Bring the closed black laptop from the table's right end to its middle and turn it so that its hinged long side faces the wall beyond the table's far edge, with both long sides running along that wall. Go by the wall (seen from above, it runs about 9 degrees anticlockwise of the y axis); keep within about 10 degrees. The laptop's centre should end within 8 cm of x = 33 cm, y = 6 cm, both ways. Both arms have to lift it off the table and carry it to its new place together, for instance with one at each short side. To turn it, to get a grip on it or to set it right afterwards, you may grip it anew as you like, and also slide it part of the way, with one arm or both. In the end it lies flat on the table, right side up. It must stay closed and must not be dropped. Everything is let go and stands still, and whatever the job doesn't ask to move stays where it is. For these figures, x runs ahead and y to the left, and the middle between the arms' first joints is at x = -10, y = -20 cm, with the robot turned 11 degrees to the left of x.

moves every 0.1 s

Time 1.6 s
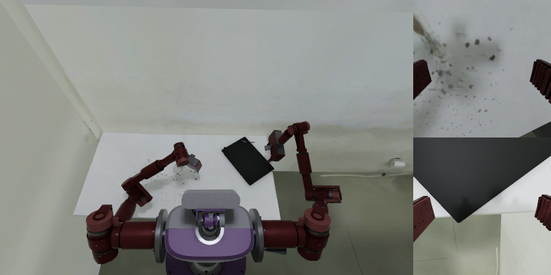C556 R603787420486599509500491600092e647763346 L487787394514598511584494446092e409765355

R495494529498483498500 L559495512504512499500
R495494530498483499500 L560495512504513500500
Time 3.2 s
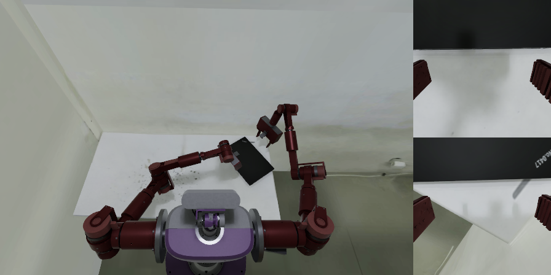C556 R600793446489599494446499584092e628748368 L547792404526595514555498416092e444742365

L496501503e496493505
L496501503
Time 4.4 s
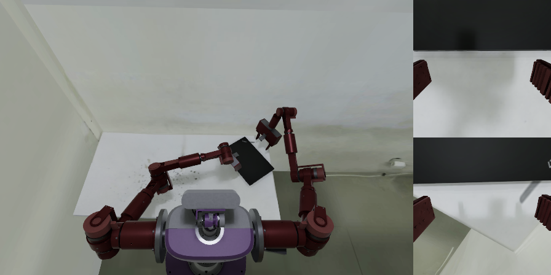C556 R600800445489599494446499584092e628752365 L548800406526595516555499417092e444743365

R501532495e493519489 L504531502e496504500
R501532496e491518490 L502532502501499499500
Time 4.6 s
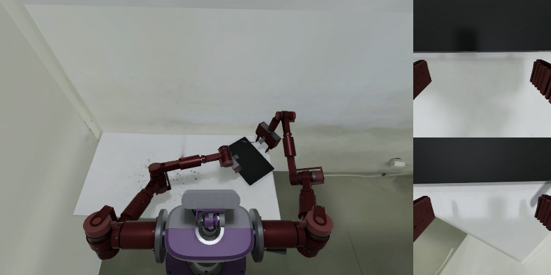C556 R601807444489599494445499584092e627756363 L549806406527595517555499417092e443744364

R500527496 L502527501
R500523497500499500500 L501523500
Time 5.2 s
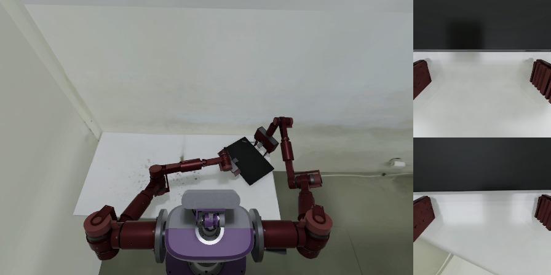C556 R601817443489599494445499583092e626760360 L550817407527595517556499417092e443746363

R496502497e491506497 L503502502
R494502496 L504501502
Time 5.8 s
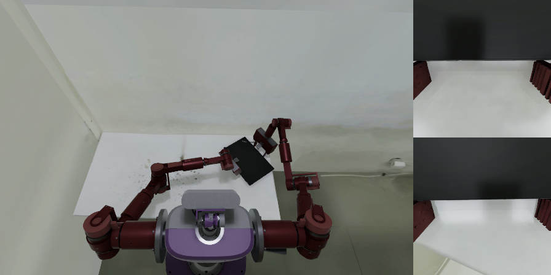C556 R599817442491599495445499583092e624763359 L551818408526595516555499417092e446742364

R495499497 L503498502
R495498497 L503497502
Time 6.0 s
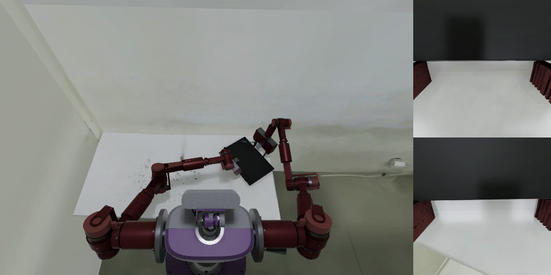C556 R599817442491599495445499583092e624763358 L551818408526595516555499417092e446742364

R495498496e492503499 L504496502e501490505
R495497496e491504499 L504496503e501488505
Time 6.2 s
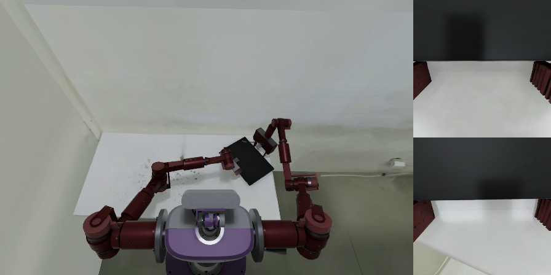C556 R599817441491600495445499583092e623763358 L551818408525596516555499417092e447740365

R494496497 L503493504
R495494497 L504492503
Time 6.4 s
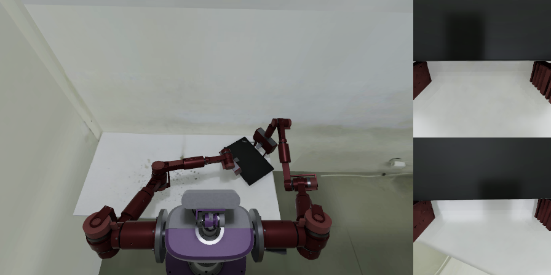C556 R599816441491600495445499584092e622764358 L551817408524596515555499417092e447739365

R495494497 L504492503
R495494497 L504492503
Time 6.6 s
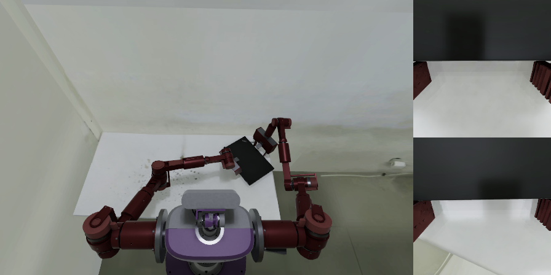C556 R599815441492600496445499584092e622763358 L551816408524596515555499417092e447738366

R495496497 L504494503
R495499497 L504496504e500493503
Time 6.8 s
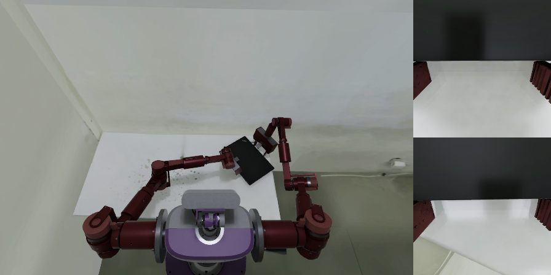C556 R599815441492600496445499583092e622763359 L551816408524596515555499417092e447738366

R495500496 L504497504e500494503
R496499497 L504496504
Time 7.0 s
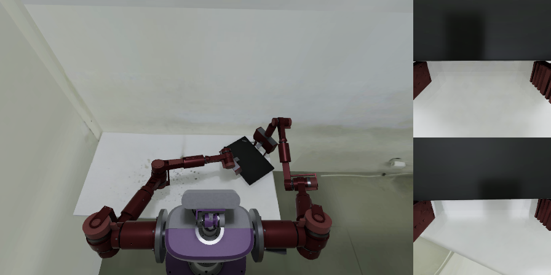C556 R599815441492600496445499583092e622763358 L551815408524596515555499417092e447737366

R496499497 L504497503
R495500497 L504497503
R495499497 L504497503
R496499497 L504497503
R495499497 L504497503
R495499497 L504497503
R496499497 L504497503
R496499498 L504497503
R495500498 L504497503
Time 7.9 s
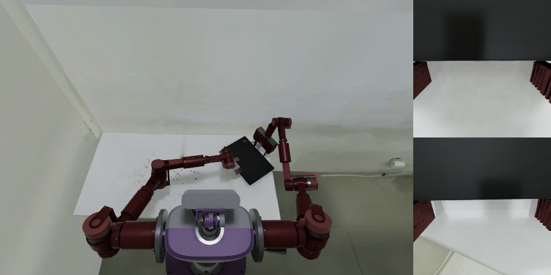C556 R599815441492600496445499583092e622763358 L551815408524596515555499417092e447737366

R496495496 L505493502
R498490495 L505489500
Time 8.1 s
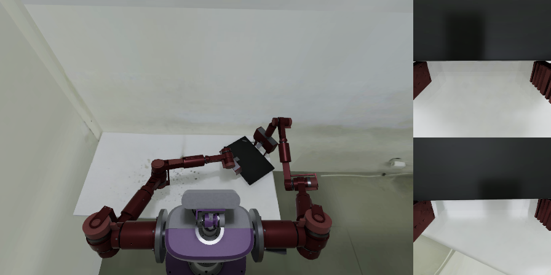C556 R599813441492600495445499583092e622763359 L551814407524596515555499417092e446736367

R496487493 L502486500501500498500
R494485491499502501500 L499484500501501498500
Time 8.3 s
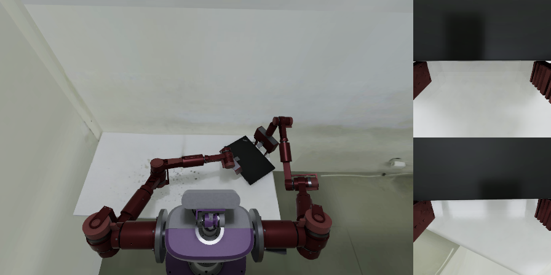C556 R599811440492600495446499584092e623763358 L551811407525596515554499416092e445735368

R491486489499505501500 L495486500500503499500
R489488487499506501500 L491487501500505499500e486489509
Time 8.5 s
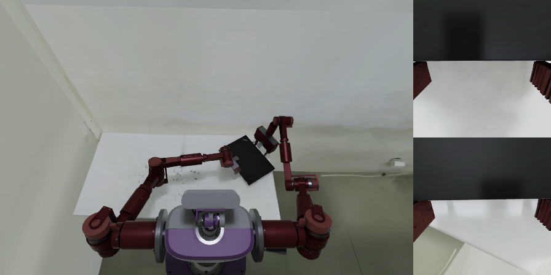C556 R598808438491600495449500586092e623764358 L549809406525596514551499414092e442734369

R486492485499509501500 L485490503500508499500e480490510
R483494483499511501500 L480492506500510500500
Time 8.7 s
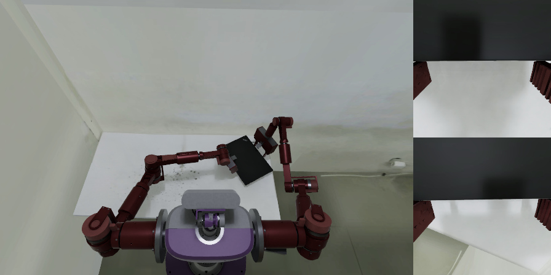C556 R596806435491599496455500589092e622766356 L544808407526596512545499411092e438733371

R479497480500514501500e487517487 L475495509500512500500
R476499478500516501500e485519485 L473497509500514499500
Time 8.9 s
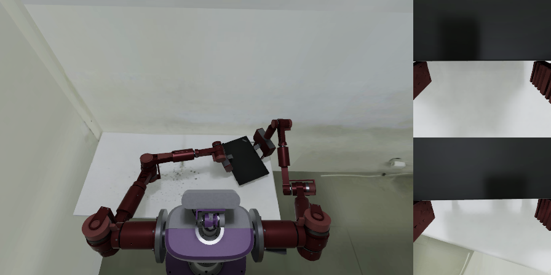C556 R592806431490599497465499594092e619769353 L538807409526596509535499406092e432732373

R473500477499517501500 L471498509500515500500
R472500476499518501500 L470497510500516500500
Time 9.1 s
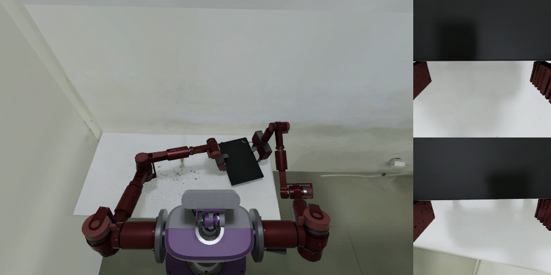C556 R587806426490599498477500597092e616773350 L530807411526596505523499403092e426732374

R470500476500518501500 L471497511500517500500
R470500477500518501500 L472498511500517500500
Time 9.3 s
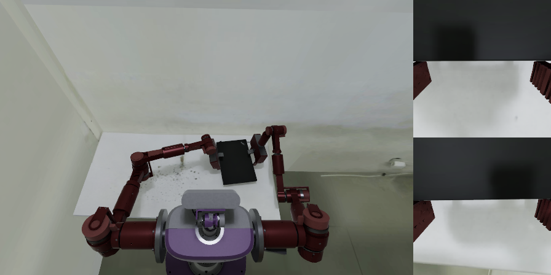C556 R582806420489599499491500600092e613777346 L523807414526597502509499400092e421732374

R469500477500518501500 L474498511500516500500
R468500477500518501500 L475498510500516500500
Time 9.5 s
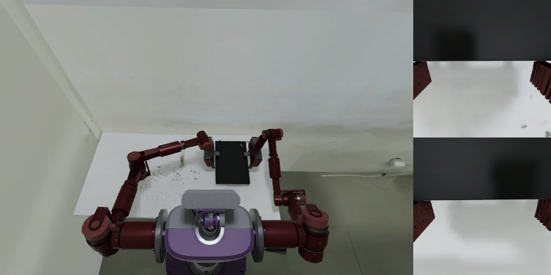C556 R577806416489599500501500600092e609779343 L518807416525597499499500400092e418732375

R467500477500518501500e483512485 L476498509500517500500
R465500477500518501500e482511485 L477498510500517500500
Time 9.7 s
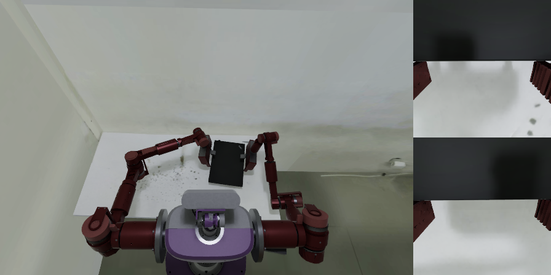C556 R569807409489599501518500598092e604783339 L511807419524597496482500402092e415731375

R465499478500518501500 L479498509499516500500
R465499479500518501500 L480498509499517500500
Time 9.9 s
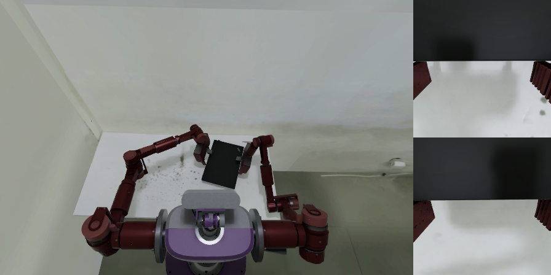C556 R562807404490599502531501595092e599785335 L505806421522597492469499405092e414730375

R463499480500519501500 L481498508500517500500e499501500
R462500481501519501500 L481498507500517500500e499502499
